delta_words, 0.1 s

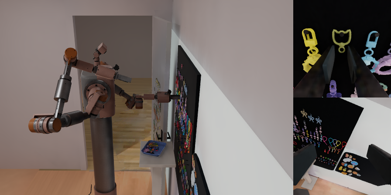R -96 372 1279, 93 35 11, 22 -27 -94, 78. L 235 660 1815, 100 1 -1, -1 -1 -100, 20. Camera 2194, 0 34 94, 100 0 0

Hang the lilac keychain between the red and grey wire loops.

L left 18 up 7 away 5 tipaway 0 close 1
